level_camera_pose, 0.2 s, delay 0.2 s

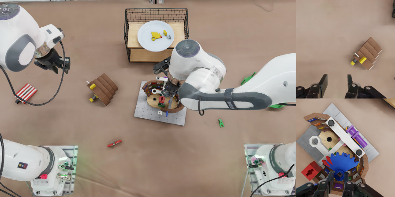R 91 880 326, 0 100 -1, 82 1 57, 21. L -390 785 397, -1 100 0, 100 1 2, 36. Camera 1065, -3 95 32, 100 3 0
R523720331500600499582501557021 L402696349499600500600501502036

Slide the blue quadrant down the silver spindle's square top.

R523720332500600500582500557000 L403696349
